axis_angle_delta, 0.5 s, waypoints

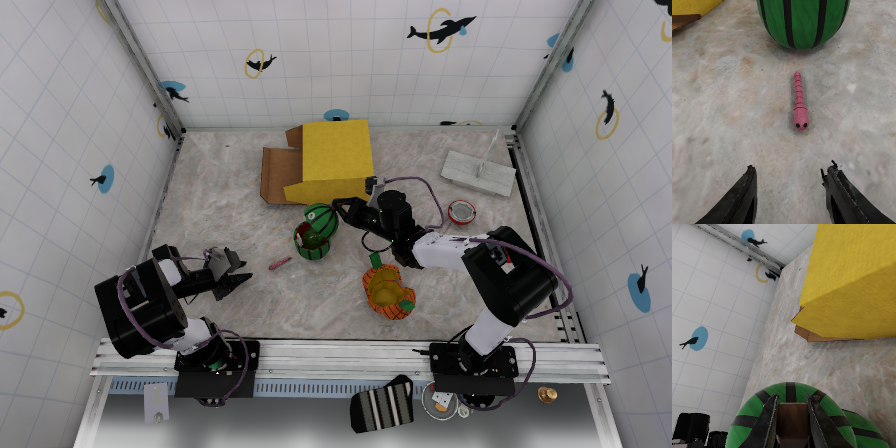R 345 14 164, 59 76 -26, 26 -49 -83, 15. L 211 263 51, 46 -73 -51, -85 -52 -3, 36. Camera -165 -14 946, 50 4 -87, 2 -100 -3

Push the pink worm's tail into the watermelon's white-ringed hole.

right position: -2.1 3.4 0.8; rotation: -0.85 -0.52 0.04 27.1; gripper: 0.0
left position: -0.5 -0.4 -0.1; rotation: -0.72 0.70 0.00 2.2; gripper: 3.5
